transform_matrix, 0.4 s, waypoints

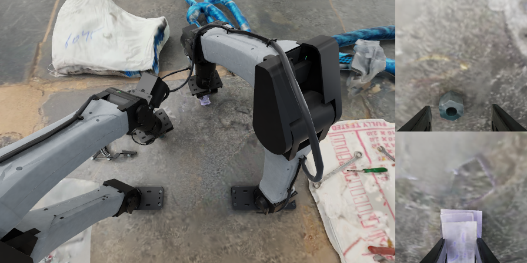R 356 -26 37, 1 -1 -100, 30 -95 1, 25. L 217 126 38, 11 -4 -99, 49 -87 9, 49. Camera 57 -4 546, 30 0 -95, 0 -100 0
right matrix: 0.954 0.298 0.013 0.356 0.299 -0.954 -0.007 -0.026 0.010 0.011 -1.000 0.037; gripper: 0.025
left matrix: 0.863 0.492 0.114 0.217 0.499 -0.866 -0.042 0.126 0.079 0.093 -0.993 0.038; gripper: 0.049

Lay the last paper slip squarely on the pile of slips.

right matrix: 0.954 0.299 0.009 0.356 0.299 -0.954 -0.013 -0.027 0.005 0.015 -1.000 0.037; gripper: 0.018
left matrix: 0.863 0.492 0.114 0.217 0.499 -0.866 -0.042 0.126 0.078 0.093 -0.993 0.038; gripper: 0.050
